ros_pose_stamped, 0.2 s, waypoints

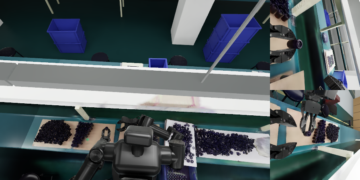R 265 182 244, -1 76 -64, 100 1 0, 49. L 246 302 157, 90 12 -41, 4 -98 -20, 27. Camera -102 19 1545, 51 2 -86, 6 -100 1
right_pose: {position: {x: 0.2652, y: 0.1817, z: 0.2441}, orientation: {x: -0.638, y: -0.644, z: -0.296, w: 0.300}}
right_gripper: {position: 0.0494}
left_pose: {position: {x: 0.2461, y: 0.3025, z: 0.1569}, orientation: {x: -0.839, y: 0.040, z: -0.534, w: 0.095}}
left_gripper: {position: 0.0273}

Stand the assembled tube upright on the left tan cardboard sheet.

right_pose: {position: {x: 0.2655, y: 0.1664, z: 0.2539}, orientation: {x: -0.638, y: -0.644, z: -0.297, w: 0.299}}
right_gripper: {position: 0.0498}
left_pose: {position: {x: 0.2379, y: 0.3332, z: 0.1362}, orientation: {x: -0.841, y: 0.014, z: -0.534, w: 0.089}}
left_gripper: {position: 0.0162}
